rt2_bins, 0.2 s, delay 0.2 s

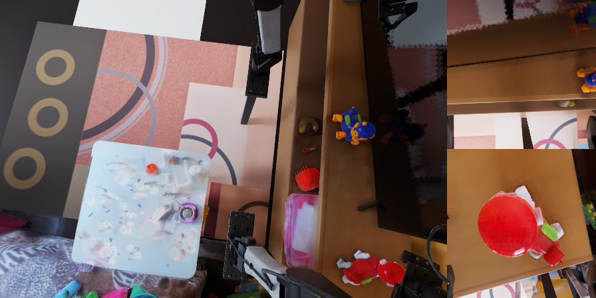R 378 -302 473, 19 -6 -98, -29 -96 0, 98. L 274 347 592, 46 -3 -89, -1 -100 3, 98. Camera -74 -136 1091, -2 16 -99, 99 13 0

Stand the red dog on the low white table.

0 128 128 127 128 128 127 0 128 128 128 128 128 128 0
